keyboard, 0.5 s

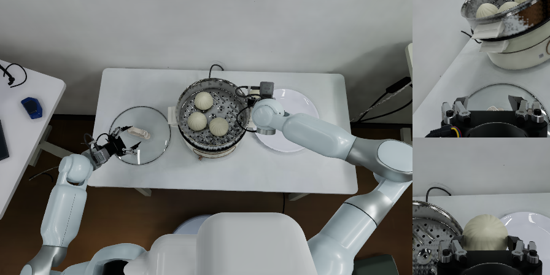R 194 1093 527, 5 82 57, 100 0 -8, 71. L -294 1180 408, 51 60 62, 46 42 -78, 71. Camera 1345, -1 95 32, 100 1 0

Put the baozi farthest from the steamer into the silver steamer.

R> a74 f1 w3 e3 x3 L> a14 f7 w18 k9 e15 j10 x9
